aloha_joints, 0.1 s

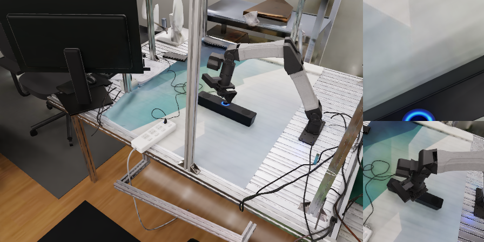R joints 16 123 109 -68 -7 -44, 404 110 84, 9 16 -98, 88 -48 0, 56. Camera -107 1193 914, 45 -63 -64, -81 -58 0
[0.287, 2.146, 1.903, -1.191, -0.130, -0.773, 0.75]

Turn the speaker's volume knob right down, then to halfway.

[0.296, 2.158, 1.899, -1.186, -0.137, -0.765, 0.75]
